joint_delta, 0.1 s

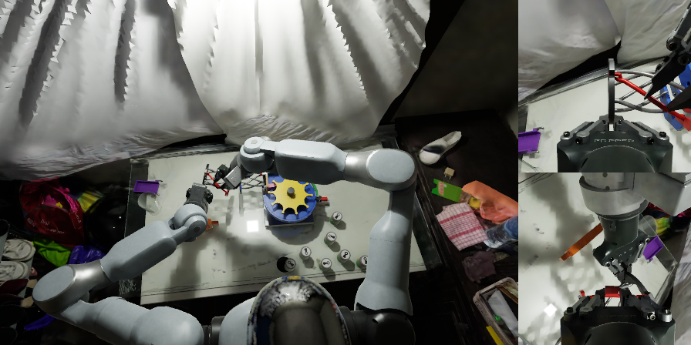R joints -138 -79 98 87 36 -11 -42, 493 166 236, 14 50 -85, 63 62 47, 22. L joints 9 -22 44 -125 -103 34 -59, 525 224 173, 71 -1 -70, -22 -95 -21, 7. Camera 14 46 1230, 46 -3 -89, -8 -100 0

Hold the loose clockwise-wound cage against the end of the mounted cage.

R484517511514452515505478 L500500500500500500501493
